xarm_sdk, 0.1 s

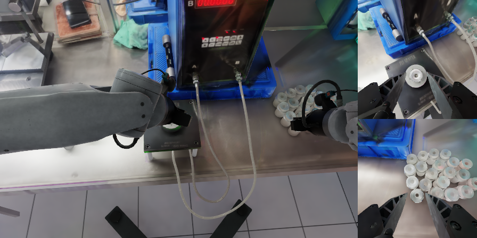R 437 -361 65, 50 3 -87, 7 -100 0, 38. L 438 12 140, 43 -24 -87, -46 -89 1, 46. Camera 102 7 715, 49 -3 -87, -5 -100 0
right.set_servo_cartesian([437.2, -360.5, 64.5, 179.8, -29.7, 3.9])
right.set_gripper_position(396)
left.set_servo_cartesian([438.4, 11.6, 139.8, 179.3, -29.5, -27.2])
left.set_gripper_position(474)

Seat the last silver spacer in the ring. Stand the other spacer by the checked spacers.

right.set_servo_cartesian([435.5, -362.5, 51.1, 179.7, -29.3, 3.9])
right.set_gripper_position(389)
left.set_servo_cartesian([439.4, 12.2, 130.6, 179.7, -29.5, -27.3])
left.set_gripper_position(460)
